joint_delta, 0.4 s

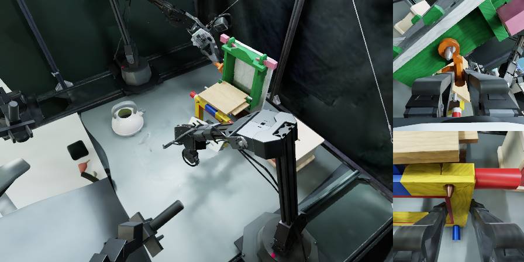R joints 12 19 22 -59 71 -52, 96 -74 91, 80 10 -59, 13 -99 1, 26. L joints 61 -6 42 -93 64 70, 203 125 226, -14 -97 -20, -61 -7 79, 12. Camera -311 -529 794, 35 55 -76, 84 -55 -1

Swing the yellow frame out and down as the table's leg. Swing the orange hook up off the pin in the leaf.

R500506501496493510474 L473469518510400663498
